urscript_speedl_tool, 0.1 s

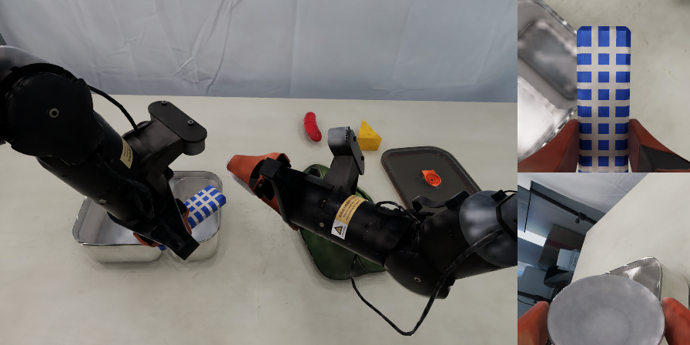R 0 334 324, -75 20 63, 44 87 25, 78. L -97 337 251, 24 94 24, 69 0 -72, 33. Camera 485, 1 70 71, 100 -2 0

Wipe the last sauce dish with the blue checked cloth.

speedl(in_tool([0.001, 0.006, 0.001, 0.03, 0.02, -1.84]), a=5) # right
rq_move(87) # right
speedl(in_tool([0.016, -0.030, -0.054, 0.00, 0.00, 0.00]), a=5) # left
rq_move(204) # left
